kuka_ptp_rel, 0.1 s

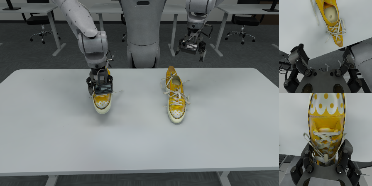R joints 13 -65 -34 -68 29 23 61, 487 -196 84, -3 0 -100, 22 -98 0, 88. L joints -32 -40 35 -110 -19 21 -66, 369 224 201, -1 0 -100, -50 -86 0, 116. Camera 1121 -27 559, -80 1 -60, 1 100 1

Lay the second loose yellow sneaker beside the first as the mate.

R: PTP_REL {A1 -1.71, A2 -0.62, A3 0.28, A4 1.78, A5 0.75, A6 1.06, A7 -1.00}
R: GRIP(46.1)
L: GRIP(117.4)
